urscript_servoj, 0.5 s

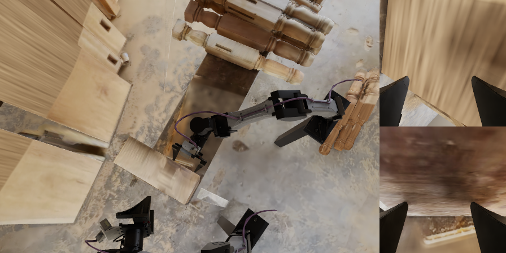R joints 47 144 103 24 -49 -13, 341 235 78, -12 97 -19, 99 12 0, 87. L joints 40 112 98 -77 57 2, 348 413 207, 53 -66 -54, 34 -42 84, 87. Camera 271 290 1239, 12 -17 -98, -80 -60 0
servoj([0.8194, 2.5163, 1.7934, 0.4268, -0.8538, -0.2243]) # right
rq_move(0) # right
servoj([0.6927, 1.9606, 1.7181, -1.3503, 1.0023, 0.0273]) # left
rq_move(1) # left

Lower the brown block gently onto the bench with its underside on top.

servoj([0.7826, 2.4279, 1.7071, 0.4241, -0.8936, -0.2004]) # right
rq_move(3) # right
rq_move(0) # left
